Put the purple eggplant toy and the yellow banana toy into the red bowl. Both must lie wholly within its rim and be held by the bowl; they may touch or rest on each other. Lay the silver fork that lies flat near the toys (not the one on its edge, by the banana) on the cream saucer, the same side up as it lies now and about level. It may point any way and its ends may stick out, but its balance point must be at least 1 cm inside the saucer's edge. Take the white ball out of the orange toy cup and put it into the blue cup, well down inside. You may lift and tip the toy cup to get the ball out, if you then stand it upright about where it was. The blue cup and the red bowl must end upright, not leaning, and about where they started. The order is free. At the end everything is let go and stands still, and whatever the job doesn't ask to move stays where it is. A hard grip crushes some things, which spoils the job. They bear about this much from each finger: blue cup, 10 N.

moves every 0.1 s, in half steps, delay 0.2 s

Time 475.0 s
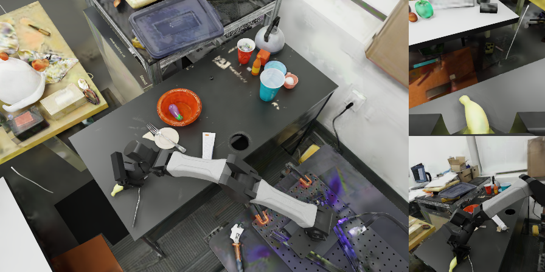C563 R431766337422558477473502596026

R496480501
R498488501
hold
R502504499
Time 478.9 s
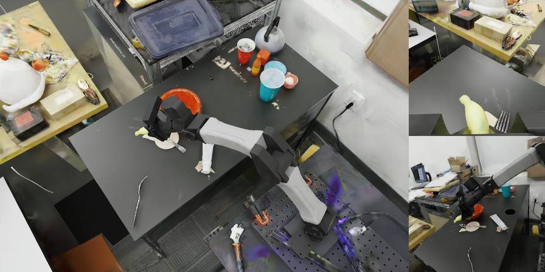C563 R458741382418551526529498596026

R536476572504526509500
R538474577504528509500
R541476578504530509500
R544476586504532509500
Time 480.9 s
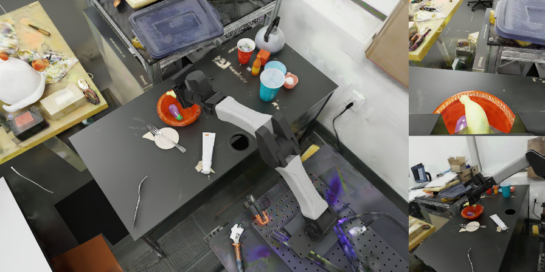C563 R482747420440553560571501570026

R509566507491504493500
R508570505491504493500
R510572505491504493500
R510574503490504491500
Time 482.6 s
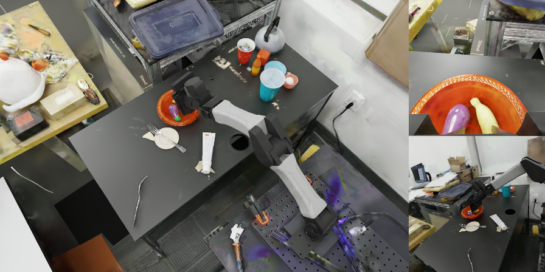C563 R484760421443559558572502569038

R496492500
R496492500
R496492500
R496492500
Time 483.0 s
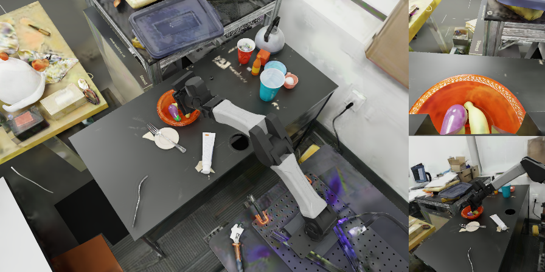C563 R484760421443559558572502569038

R496492500
R496494500
R498494501
R498494501
R498494501
R498494501
R499494503
R499494503
R498496501
R500496500
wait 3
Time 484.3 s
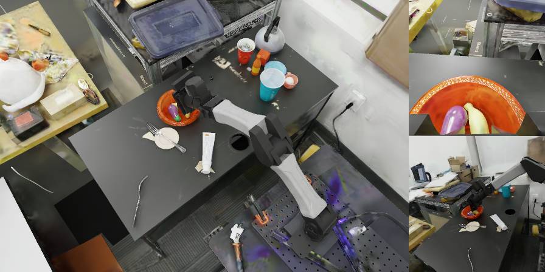C563 R484759421443558558572502569038

hold
hold
R500494500
R500494500
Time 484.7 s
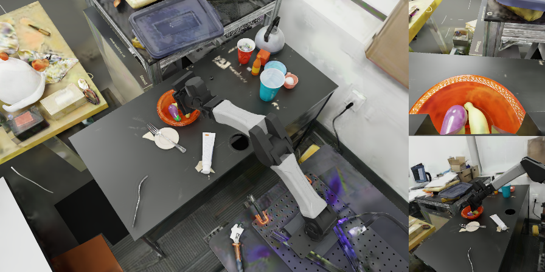C563 R484760421443558558572502569038

R500494500
R502476499
R503456497
R508420493
R515388488
R537370490
R557368493
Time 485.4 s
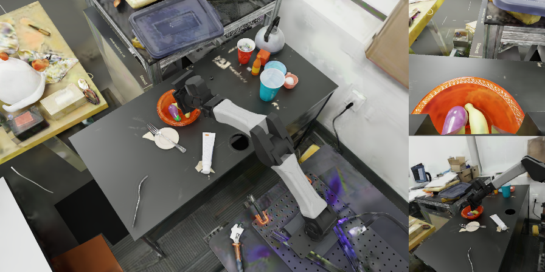C563 R484756421443558559572502569038

R578404502496500495500
R597446507493500492500
R602486508487496490500
R600512502484494487500
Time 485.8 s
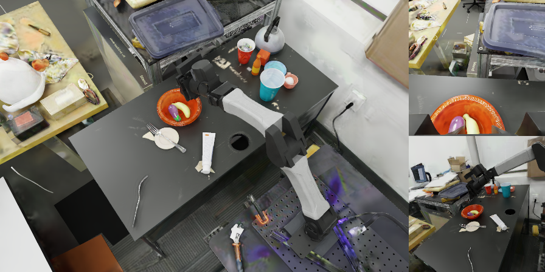C563 R492730424442551564575501566038

R592512499487490488500
R586500495489488489500
R558490488493488494500
R557480493494490496500
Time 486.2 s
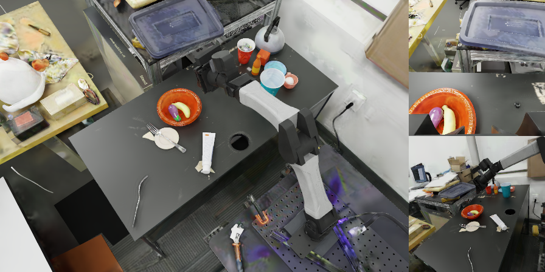C563 R508732427446556563577502564038

R562480495494490496500
R575484499492492495500
R562492495491492493500
R569496497490496491500
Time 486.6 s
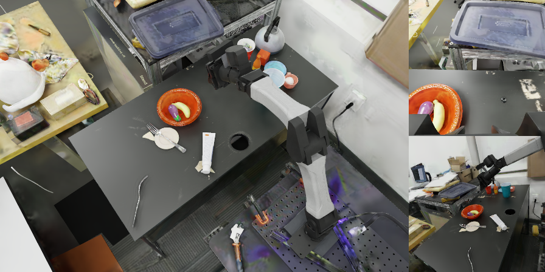C563 R517727430446555563577502564038

R571496494488496492500
R580492495488498492500
R558488490489496494500
R565484496491500493500
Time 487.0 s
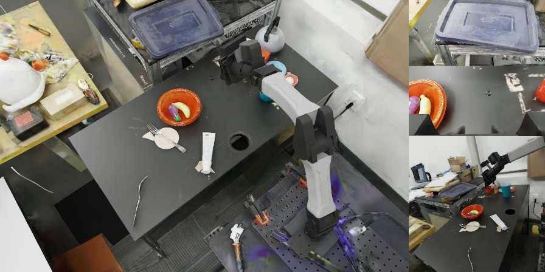C563 R527727433449558563579501562038

R568480497489502494500
R578476502489504494500
R558472501492502497500
R565478503492506495507
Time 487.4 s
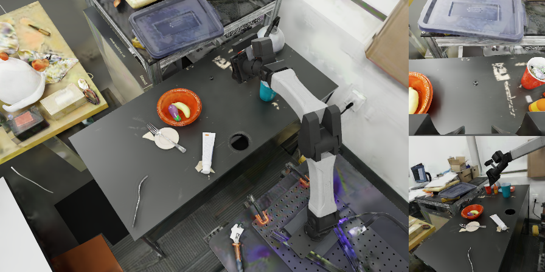C563 R540728434455563563582502557038

R568486499486508492507
R580486501486510491500
R560490500488508492500
R572510502484510491500
